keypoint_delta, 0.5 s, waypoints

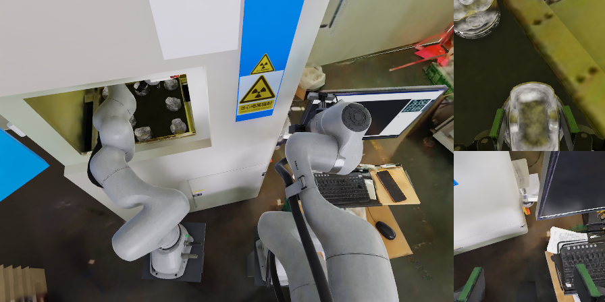R 309 739 489, 1 89 46, 100 0 -2, 86. L -456 1009 960, -60 79 15, 28 2 96, 56. Camera 1365, 2 88 48, 100 -2 0

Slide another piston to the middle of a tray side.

L493493505487496462509498540
